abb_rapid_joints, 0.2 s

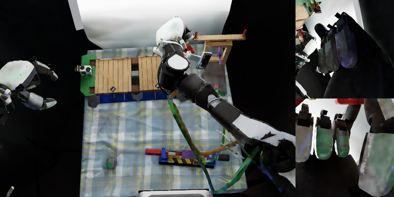R joints -11 -103 107 -68 -35 -20, 633 -55 106, 7 9 -99, -99 -14 -9, 11, tips 51 95 64, 57 61 68, 29 84 -6, 46 77 -14, 60 74 -27. L joints 34 -38 76 30 -22 -5, 488 322 167, 6 -75 -66, 100 1 8, 55, tips 22 -111 81, 27 -34 87, 19 -76 9, 36 -75 -1, 51 -74 -12. Camera 165 -7 924, 36 6 -93, 1 -100 -6
T_ROB_R: MoveAbsJ [-11.2,-102.8,107.4,-68.0,-35.2,-20.3], vmax, fine, tool0;
T_ROB_R: g_MoveTo 11.3;
T_ROB_R: Set_thumb [51.1,95.0,64.1];
T_ROB_R: Set_index [56.9,61.4,68.5];
T_ROB_R: Set_middle [29.1,84.3,-5.9];
T_ROB_R: Set_ring [46.2,77.2,-14.0];
T_ROB_R: Set_little [60.0,74.0,-27.1];
T_ROB_L: MoveAbsJ [33.9,-38.3,75.8,30.3,-22.5,-5.2], vmax, fine, tool0;
T_ROB_L: g_MoveTo 54.9;
T_ROB_L: Set_thumb [22.3,-111.2,80.9];
T_ROB_L: Set_index [27.0,-34.0,87.3];
T_ROB_L: Set_middle [18.7,-76.3,9.0];
T_ROB_L: Set_ring [35.7,-75.4,-0.7];
T_ROB_L: Set_little [51.4,-74.4,-12.0];

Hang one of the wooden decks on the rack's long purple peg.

T_ROB_R: MoveAbsJ [-8.1,-100.1,100.9,-67.8,-39.3,-21.4], vmax, fine, tool0;
T_ROB_R: g_MoveTo 19.7;
T_ROB_R: Set_thumb [51.1,95.5,64.3];
T_ROB_R: Set_index [57.0,61.2,68.6];
T_ROB_L: g_MoveTo 60.4;
T_ROB_L: Set_thumb [22.4,-110.9,80.8];
T_ROB_L: Set_index [27.1,-34.4,87.2];
